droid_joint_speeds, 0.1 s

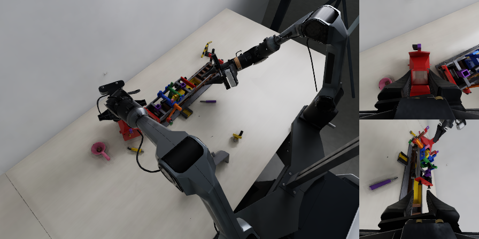R joints 1 119 -52 -69 -48 -29, 431 -147 83, 56 70 -45, 64 -2 77, 31. L joints -5 131 -108 -13 48 26, 549 207 118, 43 -21 -88, -44 -90 0, 34. Camera 103 413 797, 34 -40 -85, -76 -65 0

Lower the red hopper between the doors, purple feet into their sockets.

[0.00, 0.00, 0.00, 0.00, 0.00, 0.00, 0.69, -0.02, 0.02, -0.03, 0.01, 0.00, -0.02, 1.00]
